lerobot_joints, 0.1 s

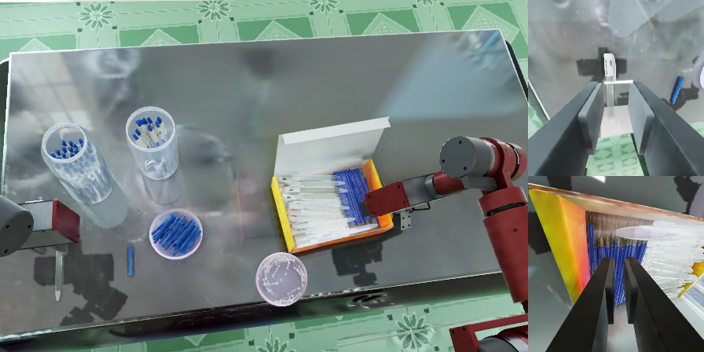R joints 157 -98 99 21 13 -82 -11, 529 -324 39, 7 42 -91, -24 89 39, 8. L joints -126 -98 127 -58 -22 88 -35, 502 250 63, 0 -14 -99, 0 -99 14, 22. Camera 284 1 883, 35 -14 -92, -11 -99 11
{"right_j1.pos": 156.6, "right_j2.pos": -98.2, "right_j3.pos": 98.9, "right_j4.pos": 21.5, "right_j5.pos": 12.9, "right_j6.pos": -82.0, "right_j7.pos": -11.2, "right_grip.pos": 10, "left_j1.pos": -126.4, "left_j2.pos": -98.3, "left_j3.pos": 126.5, "left_j4.pos": -58.1, "left_j5.pos": -21.7, "left_j6.pos": 87.9, "left_j7.pos": -35.3, "left_grip.pos": 29}

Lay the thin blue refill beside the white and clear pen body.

{"right_j1.pos": 155.0, "right_j2.pos": -101.3, "right_j3.pos": 95.0, "right_j4.pos": 24.2, "right_j5.pos": 9.4, "right_j6.pos": -82.8, "right_j7.pos": -10.7, "right_grip.pos": 12, "left_j1.pos": -126.4, "left_j2.pos": -98.3, "left_j3.pos": 126.5, "left_j4.pos": -58.1, "left_j5.pos": -21.7, "left_j6.pos": 87.9, "left_j7.pos": -35.3, "left_grip.pos": 28}
